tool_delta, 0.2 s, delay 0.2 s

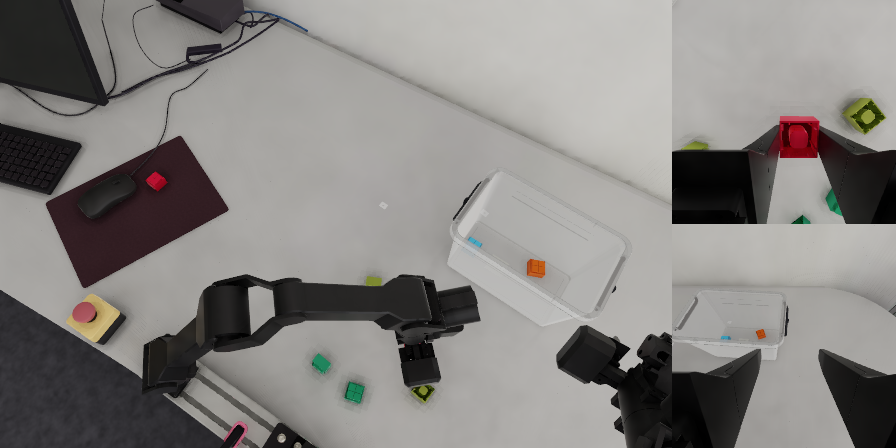R 389 606 107, 43 63 65, 84 0 -55, 53. L 145 870 188, 18 98 1, 13 -1 -99, 27. Camera 935, 0 90 44, 100 0 0

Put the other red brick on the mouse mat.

R500500500500500500501 L493500496500500500486
